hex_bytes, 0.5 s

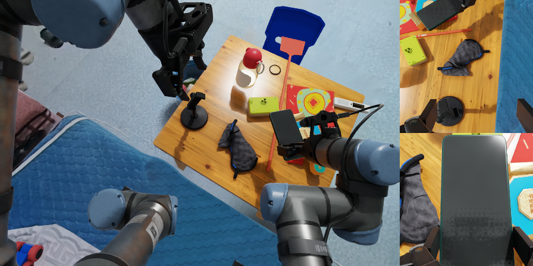R 293 641 211, -8 91 41, 98 0 20, 79. L -12 421 285, 38 91 -17, -41 0 -91, 87. Camera 811, 0 93 36, 100 0 0

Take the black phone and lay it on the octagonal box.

7419088EC74C7FB9808DB8007FF8048017FF7FF002
